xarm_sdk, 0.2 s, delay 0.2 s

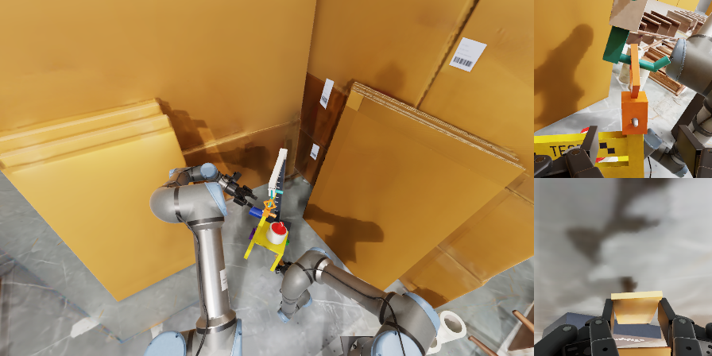R 586 -74 48, 68 24 -70, -34 94 0, 40. L 672 105 625, -36 -85 -37, -92 27 28, 68. Camera -73 52 1576, 70 -1 -72, 0 -100 2
right.set_servo_cartesian([586.3, -74.1, 48.3, -180.0, 45.8, -160.3])
right.set_gripper_position(387)
left.set_servo_cartesian([672.2, 104.9, 624.7, 142.8, -62.0, -72.5])
left.set_gripper_position(658)

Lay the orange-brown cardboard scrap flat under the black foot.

right.set_servo_cartesian([631.1, -59.6, 26.4, -179.8, 45.6, -160.1])
right.set_gripper_position(0)
left.set_servo_cartesian([672.0, 104.9, 624.7, 142.8, -62.0, -72.4])
left.set_gripper_position(662)
